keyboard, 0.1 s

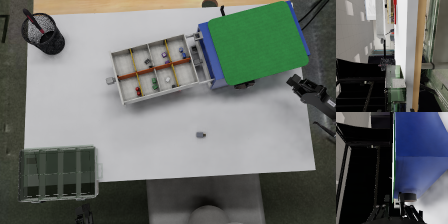R 322 715 204, -77 1 63, 1 100 0, 19. L -219 790 -123, -22 0 97, 0 100 0, 53. Camera 816, 0 98 17, 100 0 0

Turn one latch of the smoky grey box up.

L> d1 e1
